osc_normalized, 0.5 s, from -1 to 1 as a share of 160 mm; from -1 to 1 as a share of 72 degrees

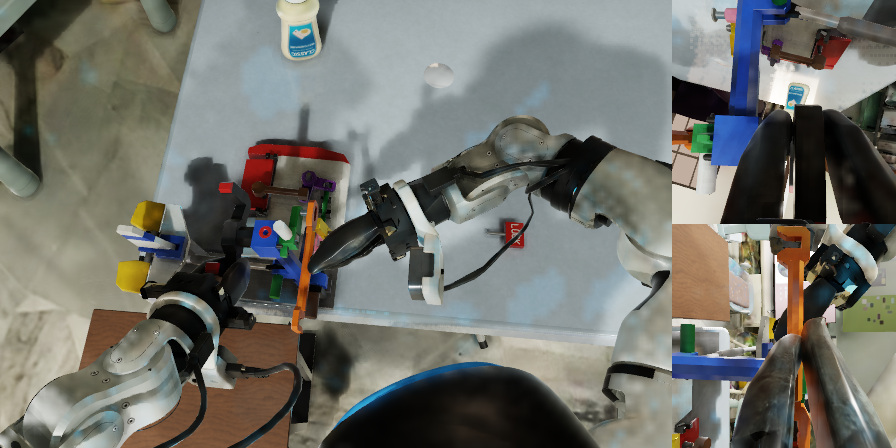R 258 0 175, -9 98 -19, 11 20 97, 8. L 287 86 148, 62 -46 -64, 41 88 -23, 12. Camera 111 33 661, 33 -11 -94, -32 -95 0

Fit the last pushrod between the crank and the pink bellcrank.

[0.011, 0.034, -0.004, 0.000, 0.000, 0.000, 1.00, 0.000, 0.000, 0.000, 0.001, -0.001, 0.002, 1.00]
